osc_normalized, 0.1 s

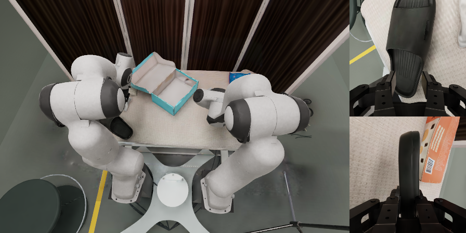R 428 -281 121, 28 -60 -75, 30 -68 67, 12. L 346 354 148, -42 19 -88, 80 -38 -47, 36. Camera -184 -6 1106, 47 3 -88, 10 -99 2

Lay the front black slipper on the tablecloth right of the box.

[-0.012, -0.015, -0.082, -0.022, 0.000, 0.016, 1.00, 0.000, 0.000, 0.000, 0.000, 0.000, 0.000, 0.14]
